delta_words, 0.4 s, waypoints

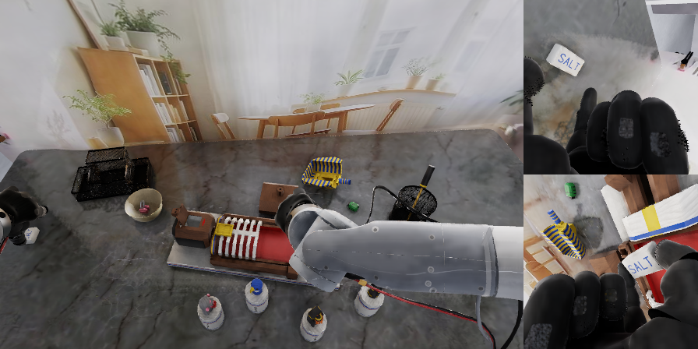R 79 611 367, 14 99 2, 17 -1 -99, 37, tips -21 -125 218, -5 -166 202, -6 -114 116, 1 -118 100, 4 -112 83. L -600 648 405, -34 94 -8, -9 5 99, 52, tips -30 135 200, -20 197 194, -14 134 98, -5 130 90, 3 129 80. Camera 711, -1 75 66, 100 2 0

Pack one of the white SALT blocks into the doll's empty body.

R left 14 down 4 ccw 1 close 37t500500500i500500500m500500500l500500500 L left 13 down 3 away 6 tipleft 1 open 2t500500500i500500500m500500500
